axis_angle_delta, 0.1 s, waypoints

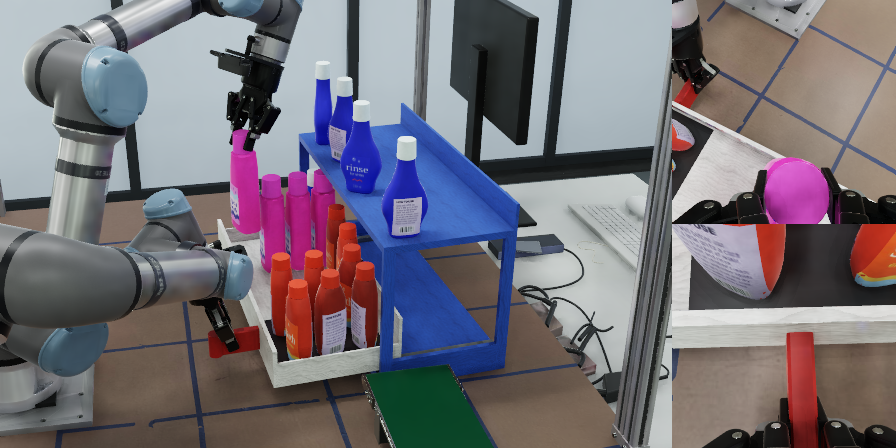R 387 357 66, 31 2 -95, 6 -100 0, 18. L 454 630 357, -35 -21 -91, -52 86 0, 42. Camera 269 -1102 1005, 19 88 -43, 98 -21 0

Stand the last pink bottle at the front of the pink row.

right position: 0.1 0.0 0.4; rotation: 0.61 -0.79 -0.05 0.5; gripper: 0.0
left position: -0.1 2.6 -3.9; rotation: -0.01 0.05 -1.00 9.8; gripper: 0.1
